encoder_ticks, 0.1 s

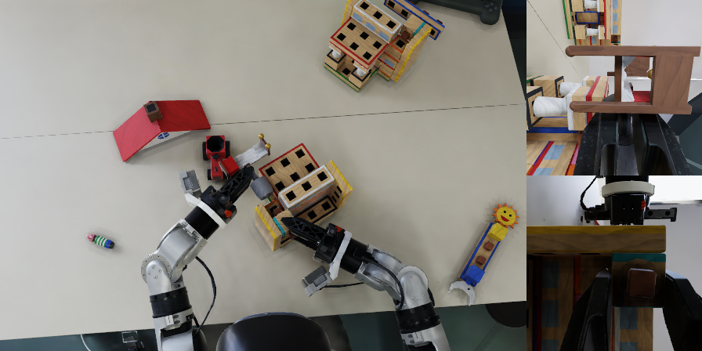R joints -2 -34 4 -13 -52 -47 7, 249 -42 128, 51 86 0, 0 0 100, 31. L joints -21 2 15 0 -105 53 20, 347 17 126, 70 -72 1, -1 1 100, 10. Camera 69 12 950, 31 -2 -95, -8 -100 0
2024,1666,2089,1900,1461,1516,2123,31,1807,2065,2222,2051,856,2654,2279,10

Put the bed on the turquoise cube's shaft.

2024,1666,2089,1900,1461,1516,2124,18,1811,2065,2225,2056,852,2661,2261,0
